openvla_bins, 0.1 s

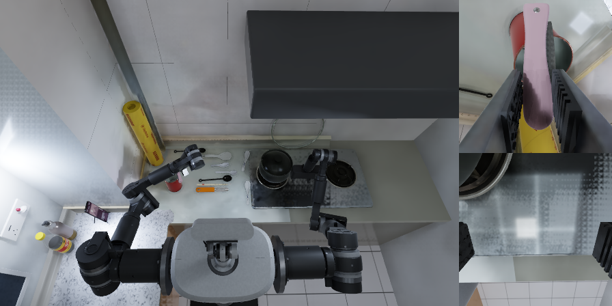R 400 155 1436, -1 52 85, 100 1 1, 80. L -276 94 1369, -38 40 83, -73 43 -54, 20. Camera 1444, 2 -52 -85

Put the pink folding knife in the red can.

128 128 128 128 128 128 255 117 120 121 141 121 113 0
